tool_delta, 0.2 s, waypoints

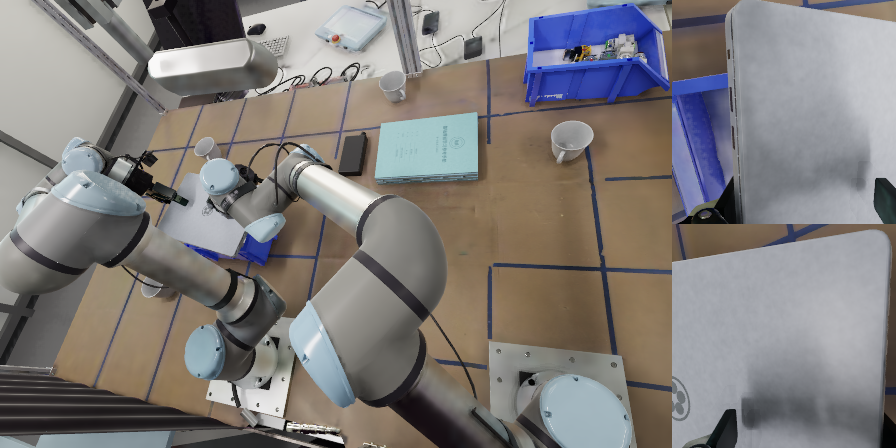R -563 743 454, -45 87 18, 81 49 -32, 88. L -773 737 535, 46 87 -17, 81 -49 -32, 88. Camera 927, -30 84 44, 94 34 0

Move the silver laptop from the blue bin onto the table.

R520495497502500499500 L518503502499500500499
